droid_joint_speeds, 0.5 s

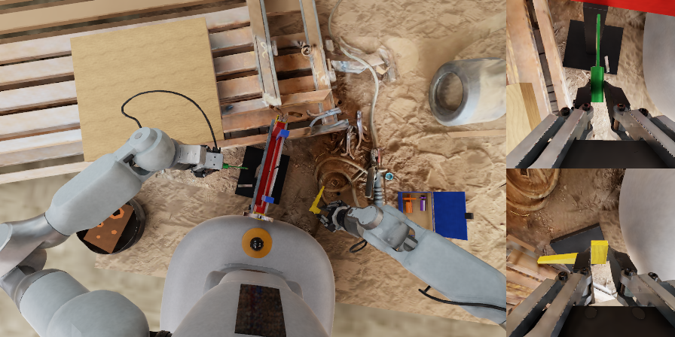R joints -16 15 -58 126 -134 46 11, 228 -178 265, 3 31 -95, -90 42 11, 20. L joints 40 -32 12 -112 -2 34 61, 331 147 294, 2 -43 -90, -100 -4 -1, 16. Camera 258 37 1233, 8 1 -100, 13 -99 0

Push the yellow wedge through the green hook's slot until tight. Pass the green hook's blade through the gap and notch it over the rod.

[0.94, 0.32, -0.86, 0.06, 0.38, 0.00, -0.21, 1.00, -0.25, -0.08, 0.09, -0.01, 0.08, 0.06, 0.24, 1.00]
